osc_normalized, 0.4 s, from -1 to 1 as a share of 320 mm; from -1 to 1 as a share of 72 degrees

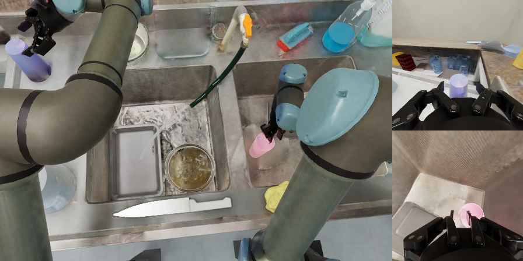R 439 -305 175, -34 -4 -94, -26 96 6, 37. L 722 493 449, -23 86 -46, 97 26 0, 88. Camera 163 59 1175, 31 -7 -95, -10 -99 4

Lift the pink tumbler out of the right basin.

[-0.002, 0.001, -0.035, 0.000, 0.000, 0.000, 0.17, 0.000, 0.000, 0.000, 0.000, 0.000, 0.000, -1.00]
